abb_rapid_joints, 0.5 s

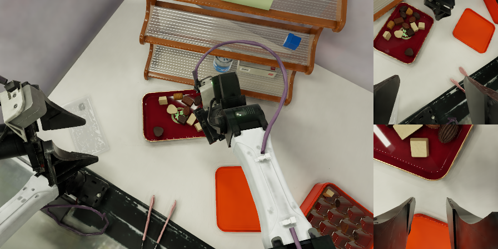R joints 43 124 106 -54 -6 -17, 341 12 86, 17 29 -94, 86 -51 -1, 41. L joints -2 35 69 -68 35 5, 135 213 319, 70 -56 -44, -50 -83 24, 86. Camera 150 -2 761, 23 14 -96, 51 -86 0
T_ROB_R: MoveAbsJ [43.2,124.0,106.2,-53.6,-6.0,-16.8], vmax, fine, tool0;
T_ROB_R: g_MoveTo 40.5;
T_ROB_L: MoveAbsJ [-1.8,35.1,69.0,-67.6,35.1,5.3], vmax, fine, tool0;
T_ROB_L: g_MoveTo 86.2;

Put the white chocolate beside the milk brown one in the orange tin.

T_ROB_R: MoveAbsJ [46.2,129.4,112.0,-50.0,-5.6,-13.8], vmax, fine, tool0;
T_ROB_R: g_MoveTo 40.8;
